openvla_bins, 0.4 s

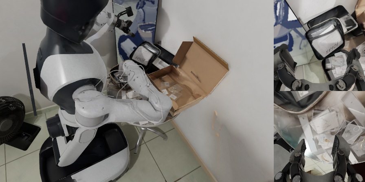R -44 -19 1178, 1 40 91, 100 7 -5, 64. L -26 -425 1209, 81 22 55, 20 78 -59, 120. Camera 1032, 0 -60 -80

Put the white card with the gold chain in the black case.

130 170 112 123 133 132 138 128 128 128 128 128 128 255
